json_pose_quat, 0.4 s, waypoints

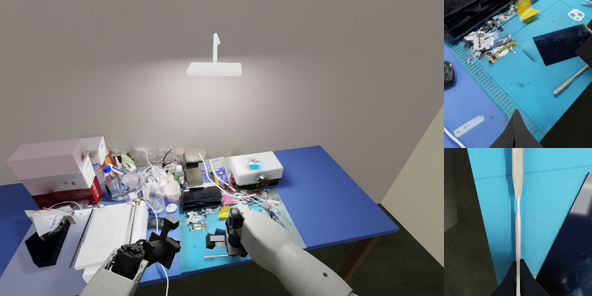R 581 31 17, 0 9 -100, 100 10 0, 3. L 561 222 112, 62 -39 -68, -52 -85 1, 0. Base. Camera 155 60 807, 81 2 -59, 2 -100 -1
{"right": {"position": [0.581, 0.031, 0.017], "rotation": [0.031, -0.671, -0.740, -0.031], "gripper": 0.003}, "left": {"position": [0.561, 0.222, 0.112], "rotation": [0.113, 0.882, -0.247, 0.384], "gripper": 0.000}, "base": [0.000, 0.000, 0.000]}

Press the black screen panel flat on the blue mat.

{"right": {"position": [0.581, 0.033, 0.016], "rotation": [0.034, -0.671, -0.740, -0.034], "gripper": 0.000}, "left": {"position": [0.566, 0.225, 0.124], "rotation": [0.113, 0.876, -0.248, 0.397]}}
